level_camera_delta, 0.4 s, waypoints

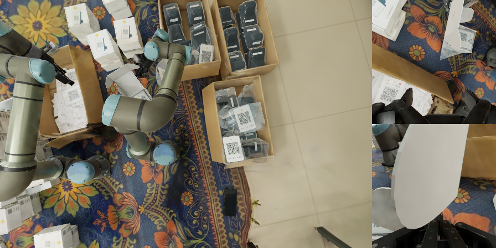R -303 1101 355, -60 62 -51, -57 11 82, 2. L -561 876 278, 21 95 -23, 67 -31 -67, 88. Camera 1240, 0 100 7, 100 0 0

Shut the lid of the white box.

R510487477497503492499 L500500500500500500499
